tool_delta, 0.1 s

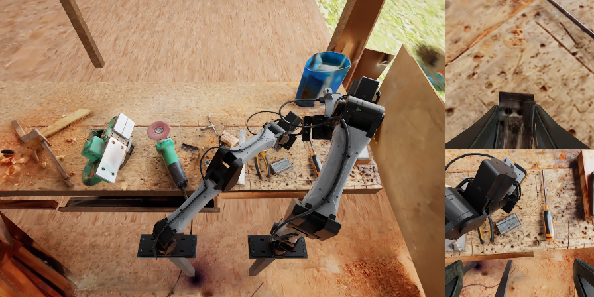R 300 568 442, 3 86 52, 100 -2 -3, 98. L 285 868 634, 36 79 50, 78 4 -62, 32. Camera 918, 0 83 56, 100 -1 0

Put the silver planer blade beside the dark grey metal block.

R500500500500500500500 L497502512501501498468
